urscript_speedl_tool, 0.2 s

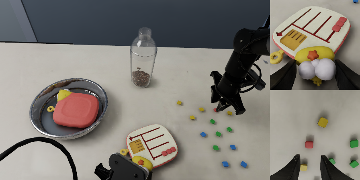R 298 467 379, 0 100 1, 18 1 -98, 28. L 31 486 169, 44 54 72, 85 1 -52, 56. Camera 509, 3 73 68, 100 -4 0

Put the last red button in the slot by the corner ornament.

speedl(in_tool([0.019, -0.007, 0.004, 0.00, 0.00, 0.00]), a=5) # right
rq_move(182) # right
speedl(in_tool([0.000, 0.000, 0.000, 0.00, 0.00, 0.00]), a=5) # left
rq_move(214) # left
